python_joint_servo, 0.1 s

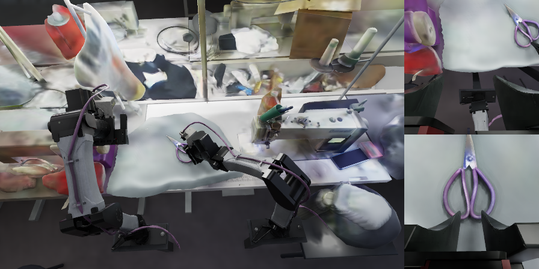R joints 47 101 63 0 1 1, 324 59 91, 55 55 -63, 71 -70 0, 37. L joints 11 86 111 -87 6 10, 275 325 313, 49 -1 -87, -1 -100 1, 87. Camera -108 10 932, 54 0 -84, -4 -100 -3
right.servo_j([0.813, 1.769, 1.095, 0.000, 0.019, 0.011])
right.gripper.move(0.037)
left.servo_j([0.200, 1.493, 1.942, -1.526, 0.107, 0.181])
left.gripper.move(0.087)

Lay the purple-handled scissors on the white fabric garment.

right.servo_j([0.817, 1.621, 1.159, -0.124, 0.024, 0.011])
